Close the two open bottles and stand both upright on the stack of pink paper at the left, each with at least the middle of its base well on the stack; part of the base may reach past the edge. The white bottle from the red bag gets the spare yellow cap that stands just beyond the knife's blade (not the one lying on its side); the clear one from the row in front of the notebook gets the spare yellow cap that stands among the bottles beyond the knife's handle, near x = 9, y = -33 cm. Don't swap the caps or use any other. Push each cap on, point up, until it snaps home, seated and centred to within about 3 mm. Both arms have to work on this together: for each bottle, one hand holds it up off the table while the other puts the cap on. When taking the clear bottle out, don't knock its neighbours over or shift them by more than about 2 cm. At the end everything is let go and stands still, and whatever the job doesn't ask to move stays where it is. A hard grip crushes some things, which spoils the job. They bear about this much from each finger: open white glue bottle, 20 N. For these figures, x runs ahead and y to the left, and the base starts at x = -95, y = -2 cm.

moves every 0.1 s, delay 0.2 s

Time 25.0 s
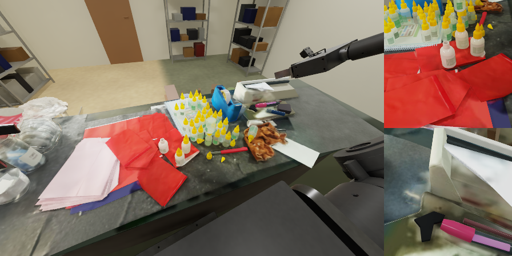C545 R587553385469561573586486549082e641506267 L406553293584526547546510412084e356506197 E475545

R466513466492505499493 L525516517497503504491
R466513466492505498493 L525517518497503504500
R467513466492504498494 L525517518497503504500
R467513465492504499492 L525517517496503505492
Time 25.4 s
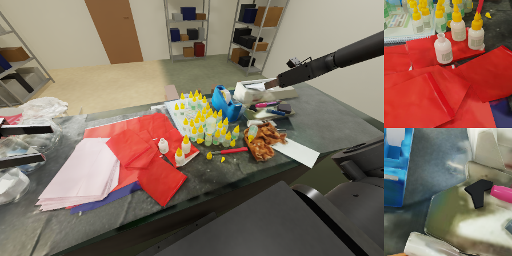C545 R572558370475570567589490544073e627495261 L417560301585533542541508409076e361504208 E475545

R465513465492505499494 L525517517496503505492
R466512466492505498493 L525517517497503504500
R466513465491504498494 L525517517497503504500
R465513465491504498493e469491495 L525517517497504504492
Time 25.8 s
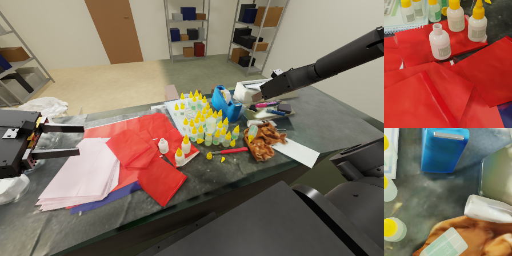C545 R557564354480578559592494538063e611488255 L427567308584540536537507407070e368504221 E475545

R466513465492505499494 L525516517497504504492
R466514464492505499493 L527517517496503504500
R466513466492504498494 L526517517497503504500
R466513466492504498492 L525517517497504505493
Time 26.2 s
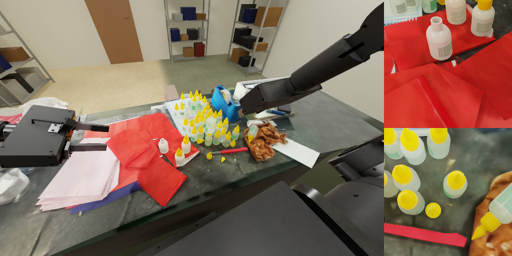C545 R542570338486586549595497532054e597484252 L438574316583547530532504405063e377506234 E475545

R465513465491505499493 L525517517497503505493
R465514465491505499491 L525517515497503504500
R466514465492505499493 L524517514497503503500
R471523483494503499500 L521515511
